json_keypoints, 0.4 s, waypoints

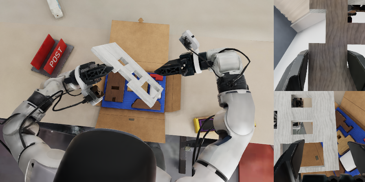R 326 -51 147, -16 88 -45, 64 -25 -73, 64. L 285 83 194, 25 -87 43, 61 -20 -76, 50. Camera 83 -21 684, 29 6 -96, 19 -98 0
{"right": {"points": [345.7, -156.3, 201.1, 299.3, -40.4, 177.4, 352.6, -61.6, 116.5]}, "left": {"points": [255.0, 187.0, 143.1, 306.5, 75.7, 167.4, 263.5, 89.5, 220.9]}}

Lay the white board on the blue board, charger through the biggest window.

{"right": {"points": [344.6, -156.2, 203.5, 299.0, -39.9, 179.0, 353.7, -62.3, 118.0]}, "left": {"points": [265.9, 177.0, 144.0, 294.8, 67.6, 186.3, 277.3, 74.3, 206.5]}}
